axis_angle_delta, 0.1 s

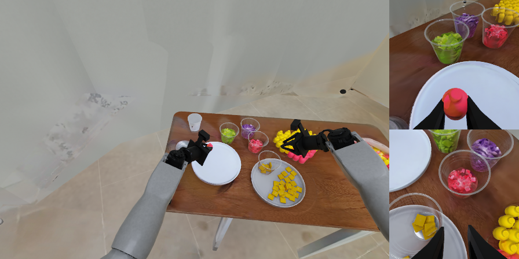R 645 -345 153, 46 53 -72, 75 -66 -1, 25. L 664 -20 112, 60 -66 -45, -74 -67 0, 22. Base. Camera 157 58 819, 66 -2 -75, -2 -100 0

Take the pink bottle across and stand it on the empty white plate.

right position: 0.0 -2.9 -0.5; rotation: 0.02 0.13 -0.99 1.2; gripper: 2.6
left position: 0.4 1.2 -0.7; rotation: -0.04 0.02 1.00 5.3; gripper: 1.8
base: 0.0 0.0 0.0
